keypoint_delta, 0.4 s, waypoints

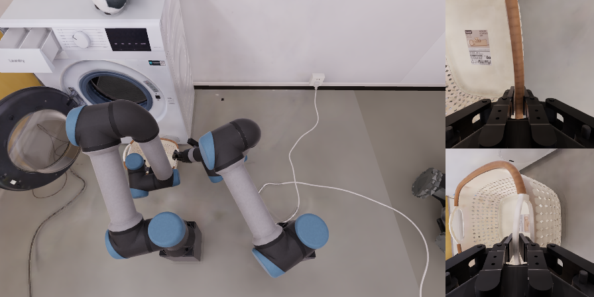R -281 1188 599, -74 64 22, 64 77 -8, 8. L -459 1201 510, -21 96 20, -12 18 -98, 8. Camera 1373, -1 87 48, 100 1 0

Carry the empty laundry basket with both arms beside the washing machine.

R512493500504505501495493502 L511494500500499508498501492
